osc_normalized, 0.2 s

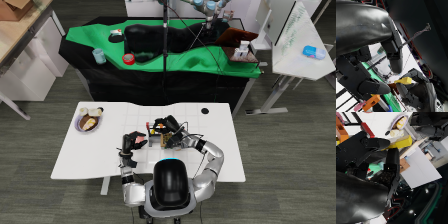R 324 54 310, 0 89 -45, 52 38 76, 5, tips -8 82 124, 3 96 122, -44 50 62. L 276 105 301, 29 -96 -7, -44 -7 -89, 27, tips -15 -70 126, -14 -107 125, -52 -47 58. Camera -146 11 1138, 57 -3 -82, -7 -100 -1

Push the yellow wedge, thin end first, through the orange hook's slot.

[0.000, 0.000, 0.000, 0.000, 0.000, 0.000, 1.00, 0.000, 0.000, 0.000, 0.000, 0.000, 0.000, 0.000, 0.000, 0.000, 0.023, -0.002, 0.023, -0.113, 0.057, 0.033, 0.38, 0.000, 0.000, 0.000, 0.000, 0.000, 0.000, 0.000, 0.000, 0.000]
